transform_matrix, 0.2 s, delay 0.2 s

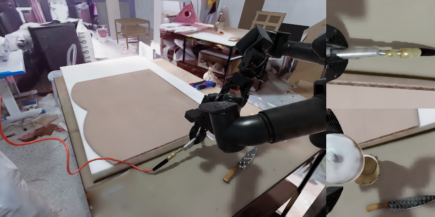R 358 27 251, 22 36 -91, -86 51 -1, 90. L 439 164 84, 20 13 -97, 95 -27 16, 21. Camera 129 820 716, 52 -67 -53, -79 -61 0
right matrix: -0.459 -0.861 0.218 0.358 -0.782 0.508 0.360 0.027 -0.421 -0.005 -0.907 0.251; gripper: 0.090
left matrix: 0.243 0.949 0.198 0.439 0.953 -0.272 0.131 0.164 0.179 0.157 -0.971 0.084; gripper: 0.021

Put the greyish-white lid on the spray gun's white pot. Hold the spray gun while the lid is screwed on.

right matrix: -0.252 -0.949 0.191 0.336 -0.868 0.309 0.389 0.043 -0.428 -0.068 -0.901 0.249; gripper: 0.049
left matrix: 0.250 0.948 0.196 0.438 0.951 -0.279 0.133 0.163 0.181 0.153 -0.972 0.083; gripper: 0.000
